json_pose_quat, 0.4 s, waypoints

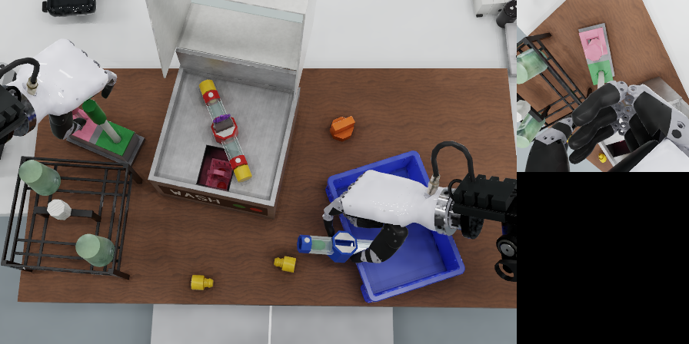R 279 -89 144, -59 58 -56, 71 70 -1, 36, tips -56 110 186, -63 170 204, -63 120 151, -83 124 141, -103 129 132. L 456 261 210, -8 -13 -99, 82 -57 1, 41, tips 35 108 188, 38 184 198, 43 127 147, 64 131 139, 85 135 132. Camera 159 4 976, 26 3 -96, 2 -100 -3
{"right": {"position": [0.279, -0.089, 0.144], "rotation": [0.435, -0.343, -0.814, -0.174], "gripper": 0.036, "thumb": [-0.056, 0.110, 0.186], "index": [-0.063, 0.170, 0.204], "middle": [-0.063, 0.120, 0.151], "ring": [-0.083, 0.124, 0.141], "little": [-0.103, 0.129, 0.132]}, "left": {"position": [0.456, 0.261, 0.210], "rotation": [0.039, 0.884, 0.460, -0.065], "gripper": 0.041, "thumb": [0.035, 0.108, 0.188], "index": [0.038, 0.184, 0.198], "middle": [0.043, 0.127, 0.147], "ring": [0.064, 0.131, 0.139], "little": [0.085, 0.135, 0.132]}}

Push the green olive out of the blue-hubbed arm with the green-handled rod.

{"right": {"gripper": 0.000}, "left": {"position": [0.454, 0.261, 0.199], "rotation": [0.038, 0.884, 0.461, -0.069], "gripper": 0.046, "thumb": [0.035, 0.109, 0.188]}}
